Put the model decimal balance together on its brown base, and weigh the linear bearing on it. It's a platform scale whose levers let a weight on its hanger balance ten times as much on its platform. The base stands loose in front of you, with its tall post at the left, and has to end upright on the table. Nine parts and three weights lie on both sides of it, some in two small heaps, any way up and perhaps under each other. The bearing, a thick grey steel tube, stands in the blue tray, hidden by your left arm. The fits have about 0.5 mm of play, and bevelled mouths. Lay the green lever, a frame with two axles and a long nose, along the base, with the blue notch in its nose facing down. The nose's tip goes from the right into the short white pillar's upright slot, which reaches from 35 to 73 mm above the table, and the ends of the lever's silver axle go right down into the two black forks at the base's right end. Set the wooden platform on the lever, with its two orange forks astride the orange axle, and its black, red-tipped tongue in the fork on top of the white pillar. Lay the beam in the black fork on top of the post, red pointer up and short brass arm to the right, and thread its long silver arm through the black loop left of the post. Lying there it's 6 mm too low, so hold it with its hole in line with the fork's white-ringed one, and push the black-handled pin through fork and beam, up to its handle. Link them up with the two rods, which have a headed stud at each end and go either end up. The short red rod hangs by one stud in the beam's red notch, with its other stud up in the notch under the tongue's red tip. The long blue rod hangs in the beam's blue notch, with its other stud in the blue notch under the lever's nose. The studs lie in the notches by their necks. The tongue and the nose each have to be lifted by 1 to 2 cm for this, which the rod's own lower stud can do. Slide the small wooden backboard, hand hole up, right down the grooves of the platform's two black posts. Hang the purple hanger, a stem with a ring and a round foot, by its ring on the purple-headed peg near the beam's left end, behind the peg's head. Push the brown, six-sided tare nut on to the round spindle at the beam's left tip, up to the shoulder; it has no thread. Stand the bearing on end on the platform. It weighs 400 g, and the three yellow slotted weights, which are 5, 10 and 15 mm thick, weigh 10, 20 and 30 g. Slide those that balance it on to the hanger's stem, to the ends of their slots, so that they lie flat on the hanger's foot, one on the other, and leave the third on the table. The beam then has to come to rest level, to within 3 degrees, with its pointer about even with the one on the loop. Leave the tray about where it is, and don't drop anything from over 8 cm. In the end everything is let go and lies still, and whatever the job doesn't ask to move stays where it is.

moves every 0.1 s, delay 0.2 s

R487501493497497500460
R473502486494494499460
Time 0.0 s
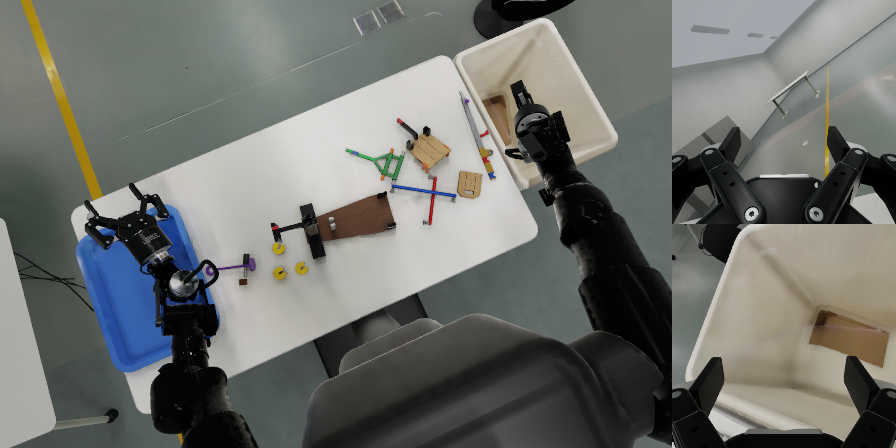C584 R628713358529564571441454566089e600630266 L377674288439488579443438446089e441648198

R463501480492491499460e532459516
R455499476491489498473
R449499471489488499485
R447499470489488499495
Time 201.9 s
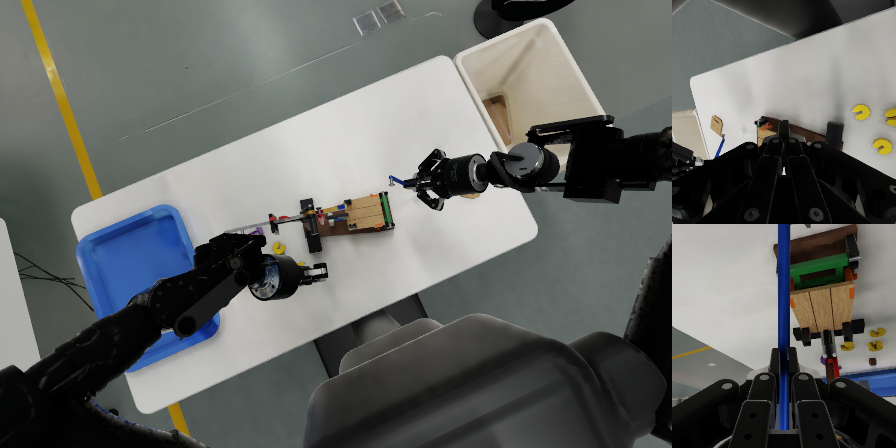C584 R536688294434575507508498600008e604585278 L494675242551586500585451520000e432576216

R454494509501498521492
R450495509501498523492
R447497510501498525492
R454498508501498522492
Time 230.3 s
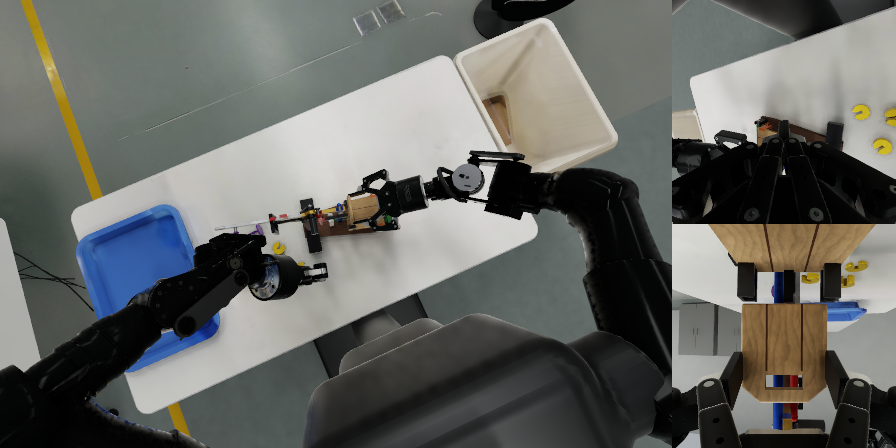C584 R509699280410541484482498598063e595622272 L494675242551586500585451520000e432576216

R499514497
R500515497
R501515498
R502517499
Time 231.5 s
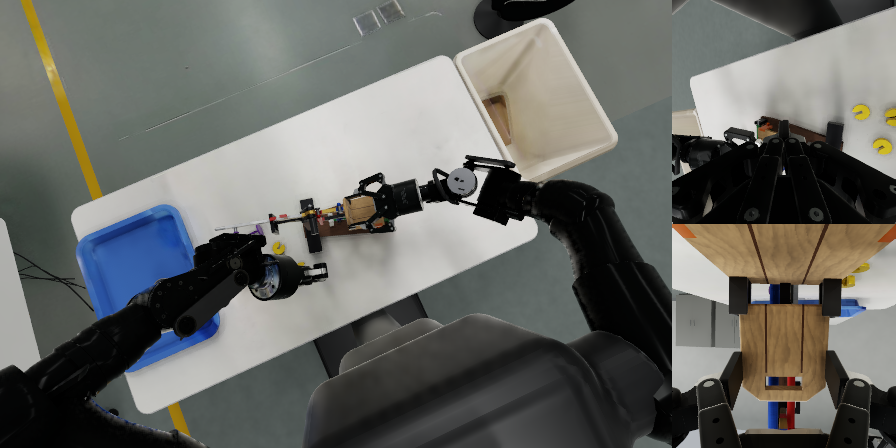C584 R506701279409537483481498598063e592627270 L494675242551586500585451520000e432576216

R506516502499502496490
R507515502499501496490
R507515502499501496490
R507515502499501496490
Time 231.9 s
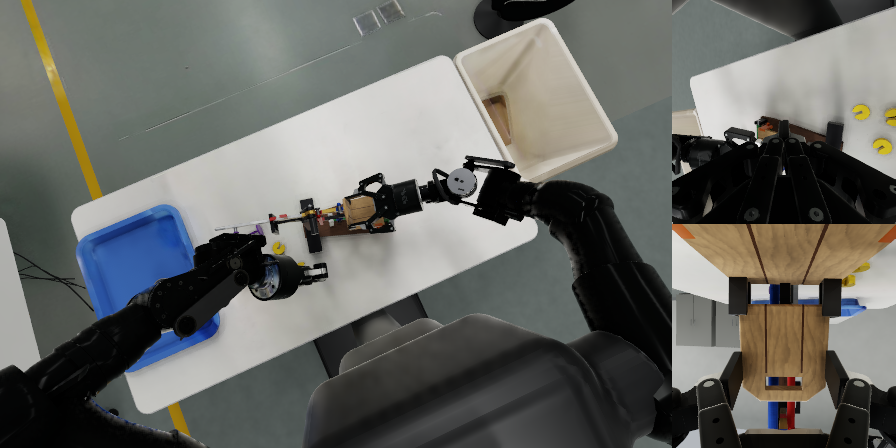C584 R506701279408536483481498598063e592628269 L494675242551586500585451520000e432576216

R507515502500502496490
R507515501500502495490
R507515501500502495490
R507515502500502495490
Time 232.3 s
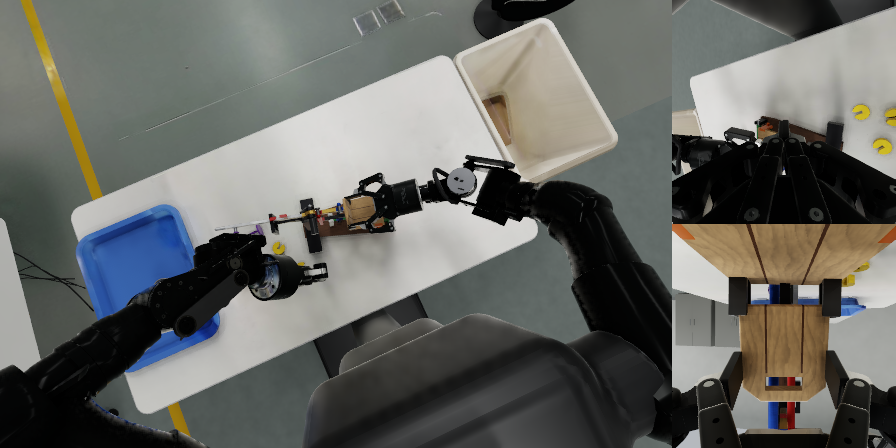C584 R506701279408536483481498598063e592628269 L494675242551586500585451520000e432576216

R507515502500501495490
R507515502500501495490
R507515502499501495490
R507515502499501496490
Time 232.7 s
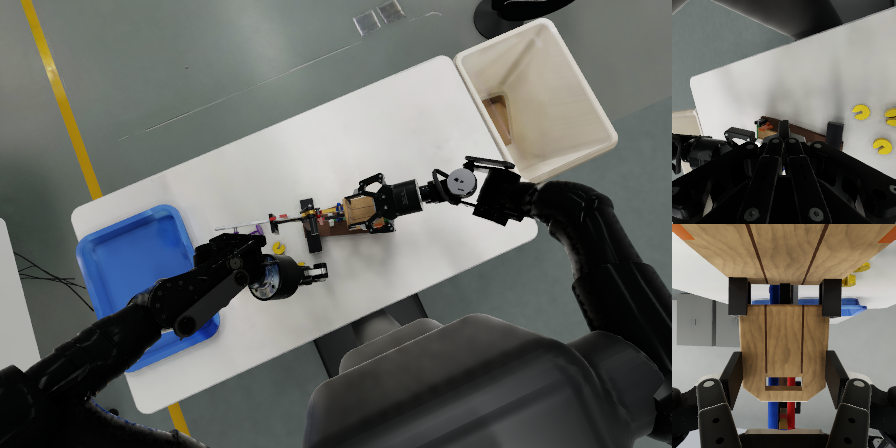C584 R506702279408536483481498598063e592628269 L494675242551586500585451520000e432576216

R507515502499501496490
R507515502500501496490
R508508501500502496490
R508501501500502495490
R509502501500502495490
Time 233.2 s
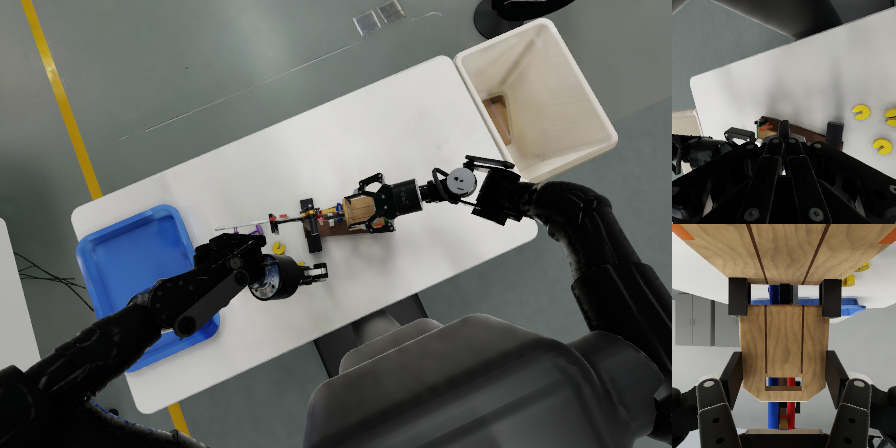C584 R506702279408536483481498598063e592627270 L494675242551586500585451520000e432576216

R509504500500501496490
R507504500500501497490
R504504499
R502504499
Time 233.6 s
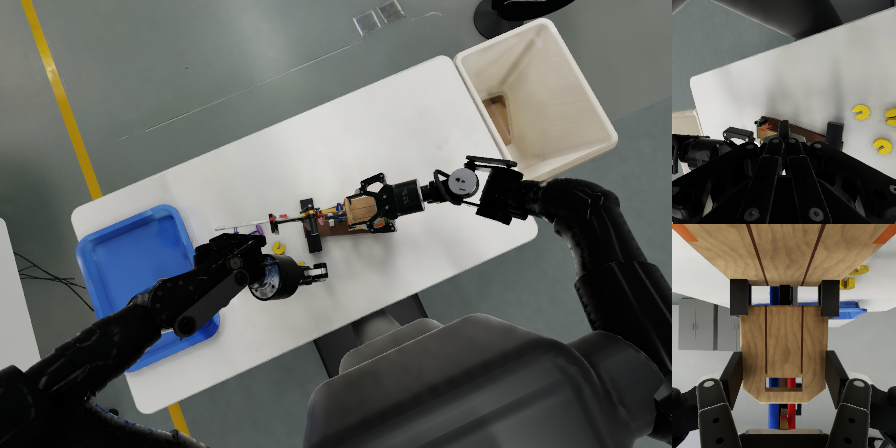C584 R508702279409539484482499598063e593626270 L494675242551586500585451520000e432576216

R500504499
R500504500
R499504501
R500504502
